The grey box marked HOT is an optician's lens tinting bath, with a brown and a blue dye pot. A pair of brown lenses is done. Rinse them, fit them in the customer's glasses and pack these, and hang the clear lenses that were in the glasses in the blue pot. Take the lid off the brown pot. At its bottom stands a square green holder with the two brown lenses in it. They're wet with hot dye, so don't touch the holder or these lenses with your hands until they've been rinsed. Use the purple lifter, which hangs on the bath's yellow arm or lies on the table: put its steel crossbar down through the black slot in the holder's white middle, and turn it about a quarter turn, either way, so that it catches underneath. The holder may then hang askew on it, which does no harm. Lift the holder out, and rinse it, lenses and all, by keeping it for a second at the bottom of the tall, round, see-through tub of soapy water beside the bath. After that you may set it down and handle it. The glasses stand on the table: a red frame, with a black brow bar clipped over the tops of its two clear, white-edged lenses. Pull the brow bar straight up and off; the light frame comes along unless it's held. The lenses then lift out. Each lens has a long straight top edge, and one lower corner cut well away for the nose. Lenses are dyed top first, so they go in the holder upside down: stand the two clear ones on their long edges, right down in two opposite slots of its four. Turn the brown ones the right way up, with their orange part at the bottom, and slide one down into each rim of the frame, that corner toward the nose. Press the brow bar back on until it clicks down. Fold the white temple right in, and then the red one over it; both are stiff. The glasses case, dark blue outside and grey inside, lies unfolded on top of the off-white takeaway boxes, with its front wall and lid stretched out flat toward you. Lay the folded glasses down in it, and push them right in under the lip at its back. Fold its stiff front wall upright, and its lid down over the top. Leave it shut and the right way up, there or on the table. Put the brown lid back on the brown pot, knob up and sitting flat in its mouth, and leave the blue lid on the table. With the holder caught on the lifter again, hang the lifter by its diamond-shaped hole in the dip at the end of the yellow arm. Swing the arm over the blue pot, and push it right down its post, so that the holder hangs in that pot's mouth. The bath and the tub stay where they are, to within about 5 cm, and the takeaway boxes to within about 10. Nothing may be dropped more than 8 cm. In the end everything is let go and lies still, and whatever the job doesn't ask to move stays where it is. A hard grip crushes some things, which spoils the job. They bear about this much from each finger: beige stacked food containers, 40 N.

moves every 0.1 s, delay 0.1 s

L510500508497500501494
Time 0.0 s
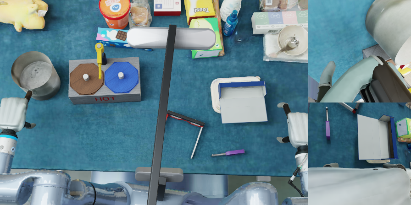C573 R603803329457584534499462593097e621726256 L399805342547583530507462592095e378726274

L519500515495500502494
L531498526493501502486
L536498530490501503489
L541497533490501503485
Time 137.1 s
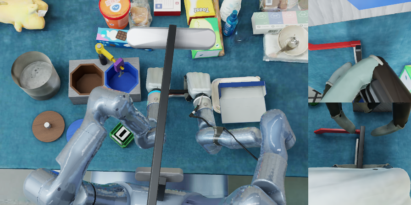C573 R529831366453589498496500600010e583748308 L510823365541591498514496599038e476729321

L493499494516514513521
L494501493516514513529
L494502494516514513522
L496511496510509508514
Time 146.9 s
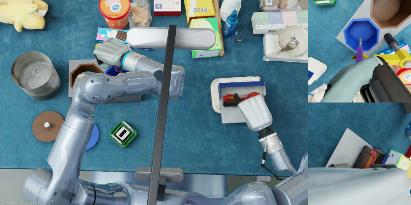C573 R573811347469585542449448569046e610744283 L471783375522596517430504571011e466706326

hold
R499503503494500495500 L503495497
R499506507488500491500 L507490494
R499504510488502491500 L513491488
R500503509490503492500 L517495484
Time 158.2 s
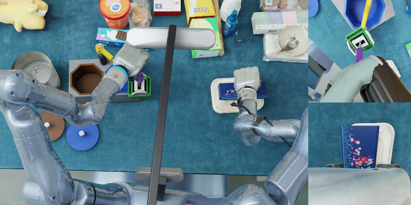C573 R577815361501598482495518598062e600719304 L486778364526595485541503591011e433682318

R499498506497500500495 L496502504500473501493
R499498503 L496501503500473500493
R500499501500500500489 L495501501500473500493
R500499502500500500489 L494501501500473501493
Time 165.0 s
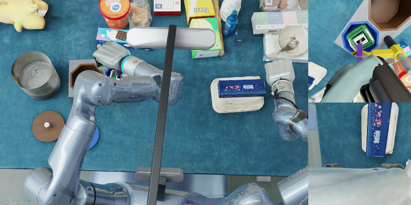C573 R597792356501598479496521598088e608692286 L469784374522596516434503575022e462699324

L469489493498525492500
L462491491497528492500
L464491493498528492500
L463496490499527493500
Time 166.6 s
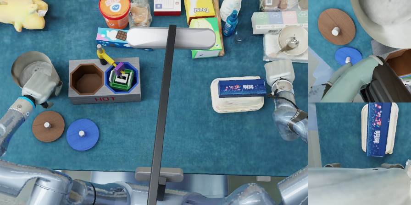C573 R597792356501598479496521598088e608692286 L411811345529594482545503589030e382705285

L482547468502509498508
L489531480502506499507
L494521485501504499506
L498509494502502498505
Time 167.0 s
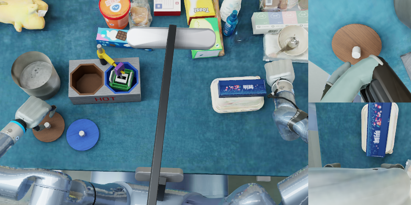C573 R597792356501598479496521598088e608692286 L405825336529594481553501585035e379719281

L500503497
L502499500
hold
hold
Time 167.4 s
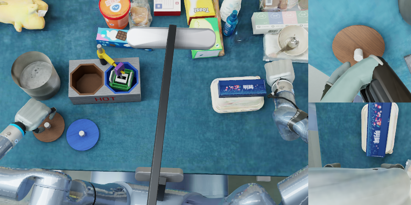C573 R597792356501598479496521598088e608692286 L404826335529594482554500584036e378723281

L500505499
L500510499
L500511499
L501506499
L500505500
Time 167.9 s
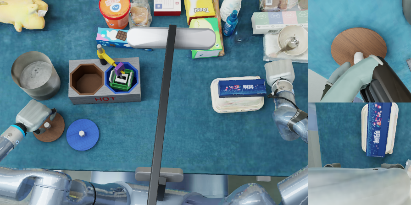C573 R597792356501598479496521598088e608692286 L404829335530594482554500584036e379725281

L500506500
L500507500
L501506500
L500506500
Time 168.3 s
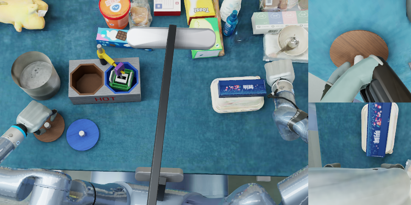C573 R597792356501598479496521598088e608692286 L404832335530594482554500584036e379728281

L501504500
hold
hold
L500500500500500500461
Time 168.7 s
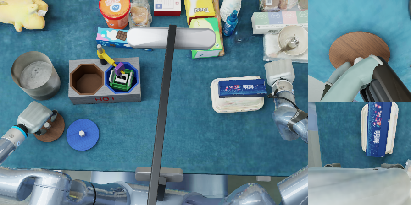C573 R597792356501598479496521598088e608692286 L404833335530594482554500584026e379729281

L500500500500500500461
L500500500500500500487
L500500500500500501487
L500500500500500501487
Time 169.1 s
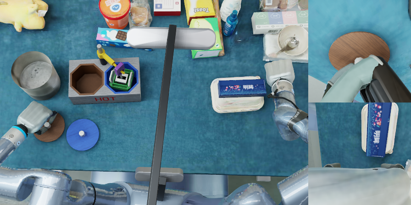C573 R597792356501598479496521598089e608692286 L404833335529594482554499584017e379729281

hold
hold
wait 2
L501488501499498500490
L504475502
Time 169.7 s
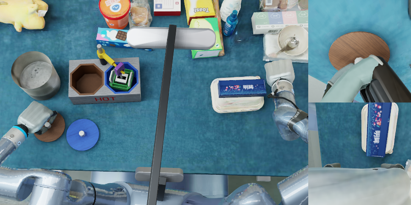C573 R597792356501598479496521598089e608692286 L405830335530594481553501585017e379723280

L506459506501497500490
L508451507501495500490
L513451513501493500490
L517455518500493500490
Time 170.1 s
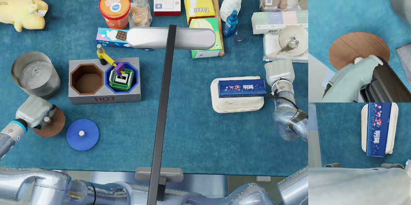C573 R597792356501598479496521598089e608692286 L409814337530594483548500588017e379712280

L526470527500490500490
L532484535501488500490
L539494536499486497490
L539498538499486497490
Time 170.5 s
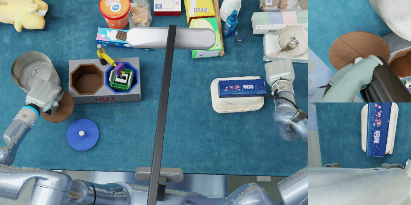C573 R597792356501598479496521598089e608692286 L421806349530595488535501594017e382707286

L539499541500487497490
L538500542500488498490
L533502544500489498490
L529505546500489499490
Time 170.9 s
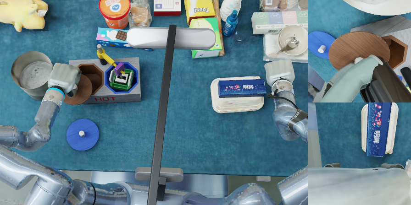C573 R597792356501598479496521598089e608692286 L436806366534594493519501598017e388716303

L516508530501493500490
L510509511
L500511502
L500510501
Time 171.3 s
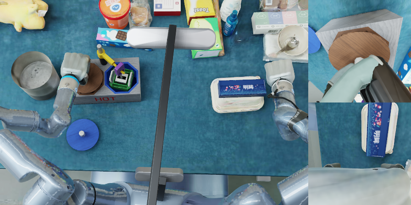C573 R597792356501598479496521598089e608692286 L440810373534594495513500599017e394722312

L499507500
L500502500
L499501500500500500529
L499501500500500500529
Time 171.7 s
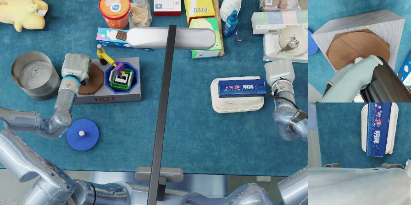C573 R597792356501598479496521598089e608692286 L440812373534594496513500599018e395724312

L499501500500500500520
L499500500500500500506
hold
hold
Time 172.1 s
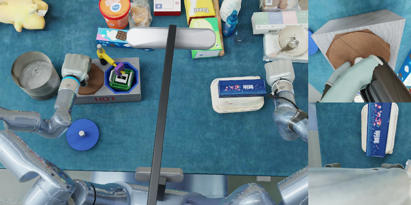C573 R597792356501598479496521598089e608692286 L440812373534594495513500599036e394722312

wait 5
L500489500
L500477500
L496470495501503500500
L492472487500506500500
L482479475500511500500
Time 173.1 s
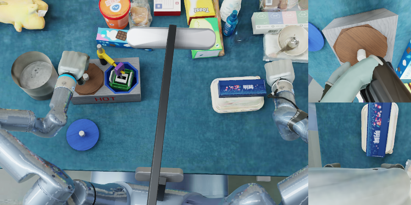C573 R597792356501598479496521598089e608692286 L438801369535594493519500598036e390711303

L477483466500516500500
L471488460500517502500
L472488460500518502500
L478492470500514502500
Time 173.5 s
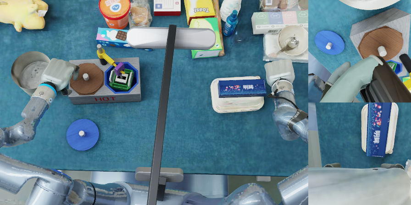C573 R597792356501598479496521598089e608692286 L429795357536593487538499593036e384702288

L481496478500510504500
L491498489501506503500
L497499497501503502500
L501499501
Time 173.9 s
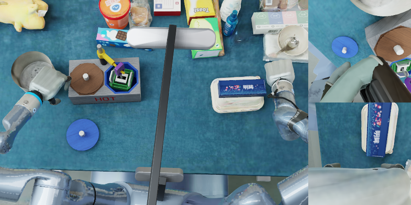C573 R597792356501598479496521598089e608692286 L424795351531594484546500589036e382698277

L501499502
L501499501
L502498501
L502499501
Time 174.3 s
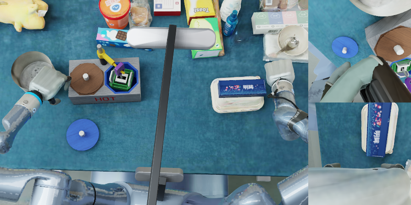C573 R597792356501598479496521598089e608692286 L424794351531594484546500589036e382698277

hold
hold
hold
hold
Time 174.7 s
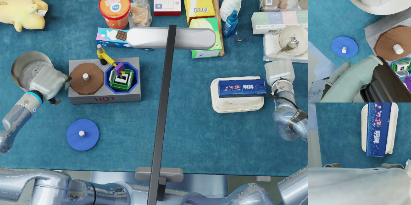C573 R597792356501598479496521598089e608692286 L424794351531594484546500589036e382699277

hold
hold
hold
hold
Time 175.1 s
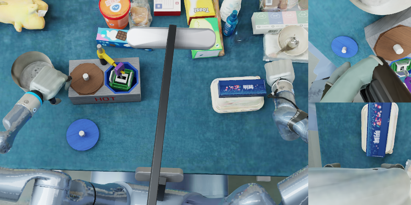C573 R597792356501598479496521598089e608692286 L425794351531594484546500589036e382699277

hold
hold
hold
hold
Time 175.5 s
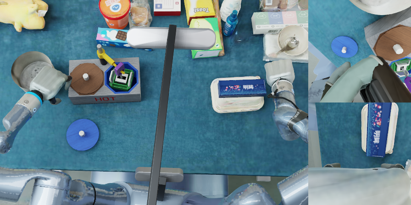C573 R597792356501598479496521598089e608692286 L425794351531594484546500589036e382699277

hold
hold
hold
hold
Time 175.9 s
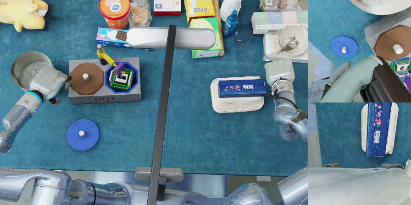C573 R597792356501598479496521598089e608692286 L425794351531594484546500589036e382699277

done
